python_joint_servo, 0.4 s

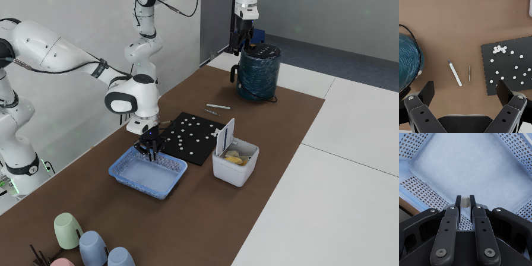R joints 14 4 14 -126 -6 132 76, 477 -145 97, 4 -3 -100, -67 -74 0, 14. L joints -5 5 0 -85 -1 91 3, 586 392 371, 1 -1 -100, -9 -100 1, 87. Camera 1109 -836 943, -40 68 -62, 85 52 1
right.servo_j([0.252, 0.076, 0.251, -2.204, -0.099, 2.304, 1.322])
right.gripper.move(0.014)
left.servo_j([-0.081, 0.079, 0.006, -1.480, -0.020, 1.584, 0.060])
left.gripper.move(0.087)

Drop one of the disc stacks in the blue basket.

right.servo_j([0.214, 0.180, 0.224, -2.181, -0.065, 2.367, 1.211])
right.gripper.move(0.000)
